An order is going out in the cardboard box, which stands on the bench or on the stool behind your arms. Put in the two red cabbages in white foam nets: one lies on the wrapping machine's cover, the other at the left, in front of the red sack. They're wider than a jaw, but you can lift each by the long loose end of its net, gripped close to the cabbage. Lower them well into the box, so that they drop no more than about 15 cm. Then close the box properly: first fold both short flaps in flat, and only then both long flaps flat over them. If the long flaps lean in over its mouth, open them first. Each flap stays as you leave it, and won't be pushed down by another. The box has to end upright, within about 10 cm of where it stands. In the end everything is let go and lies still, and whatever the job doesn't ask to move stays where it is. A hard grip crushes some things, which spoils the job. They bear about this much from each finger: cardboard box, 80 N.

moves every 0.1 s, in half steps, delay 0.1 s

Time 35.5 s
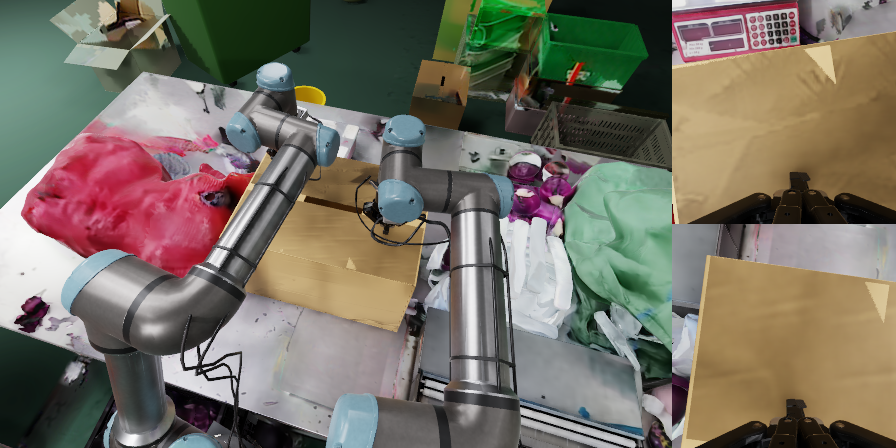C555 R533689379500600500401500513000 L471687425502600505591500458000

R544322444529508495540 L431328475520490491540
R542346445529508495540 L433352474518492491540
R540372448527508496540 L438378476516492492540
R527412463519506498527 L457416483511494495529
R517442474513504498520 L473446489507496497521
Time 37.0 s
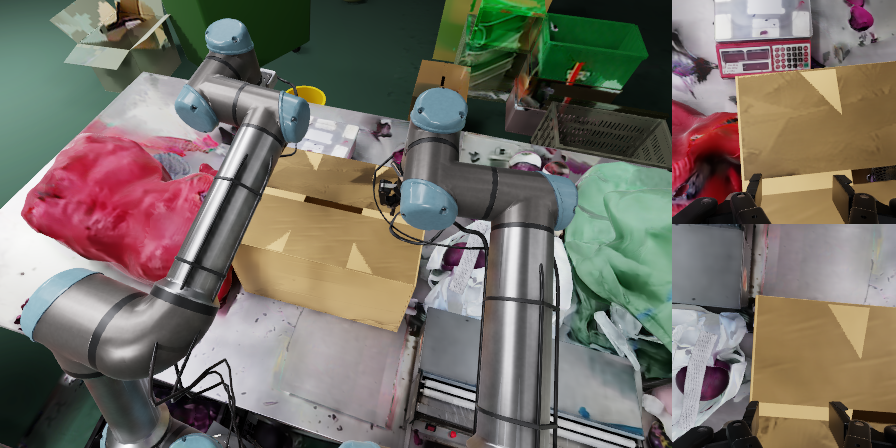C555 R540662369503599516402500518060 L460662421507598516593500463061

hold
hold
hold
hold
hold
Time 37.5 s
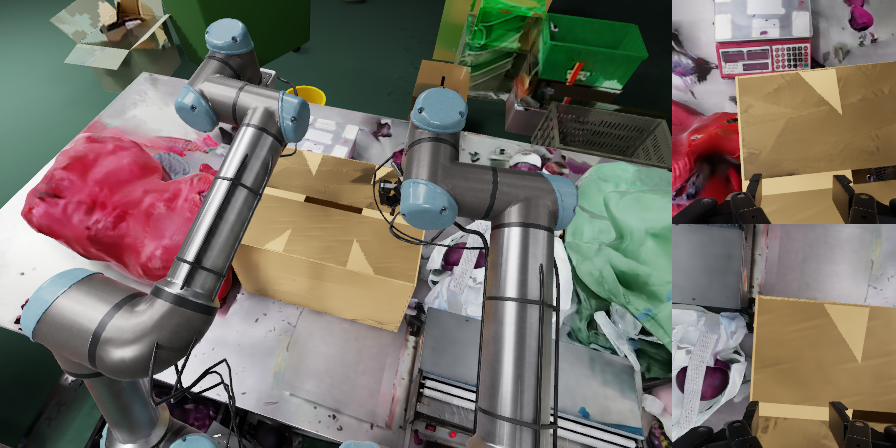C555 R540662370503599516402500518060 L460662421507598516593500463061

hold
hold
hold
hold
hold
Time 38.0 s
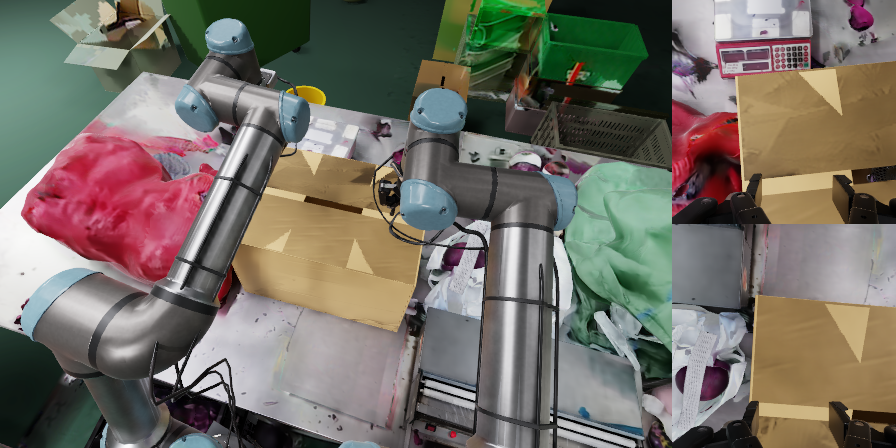C555 R540662370503599516402500518060 L460662421506598516593500463061

hold
hold
hold
hold
hold
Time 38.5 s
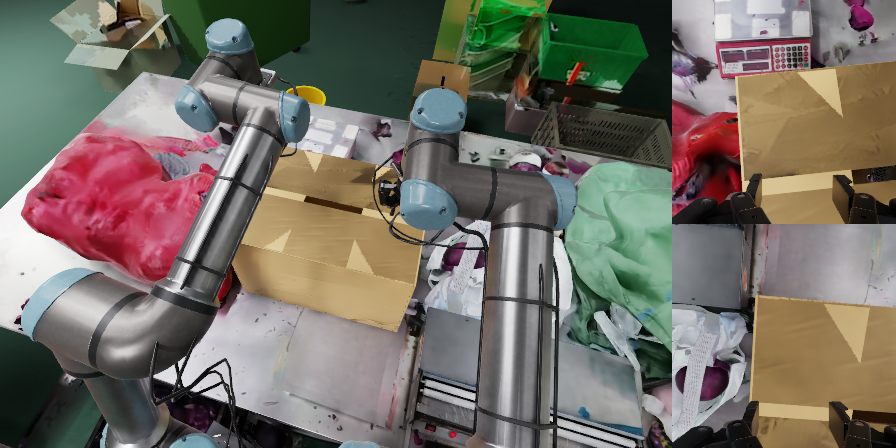C555 R540662370503599516402500518060 L460662421506598516593500463061

done
